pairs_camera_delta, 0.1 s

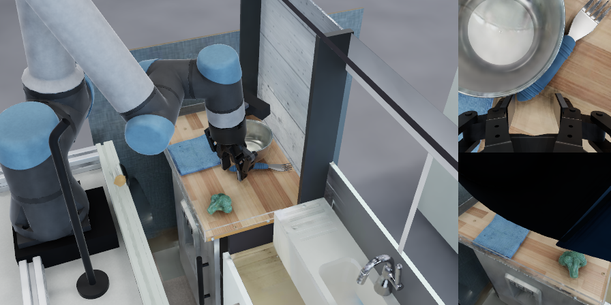R 10 34 1168, 10 68 72, 70 47 -54, 41. Camera 811, 0 -76 -65

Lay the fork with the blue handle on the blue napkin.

position x=+3 y=+2 z=-4 rotation rx=-0.1 ry=+0.1 rz=-0.1
